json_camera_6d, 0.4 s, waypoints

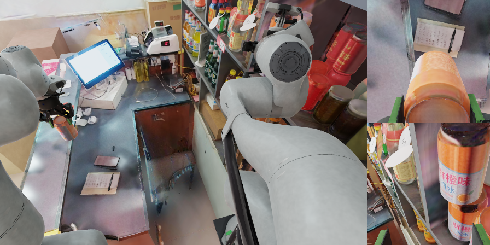R 263 -251 660, 21 -43 88, 97 21 -13, 83. L -530 4 867, -1 67 74, 97 -17 17, 65. Camera 1144, 0 -67 -74
{"right": {"position": [0.263, -0.251, 0.660], "rotation": [0.125, -0.881, -0.456, 0.970, 0.206, -0.133], "gripper": 0.083}, "left": {"position": [-0.530, 0.004, 0.867], "rotation": [-0.240, -0.721, 0.651, 0.971, -0.169, 0.171], "gripper": 0.065}}

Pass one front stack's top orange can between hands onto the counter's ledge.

{"right": {"position": [0.317, -0.262, 0.678], "rotation": [0.090, -0.895, -0.436, 0.973, 0.173, -0.155], "gripper": 0.083}, "left": {"position": [-0.621, 0.056, 0.902], "rotation": [-0.259, -0.715, 0.650, 0.966, -0.189, 0.178], "gripper": 0.045}}
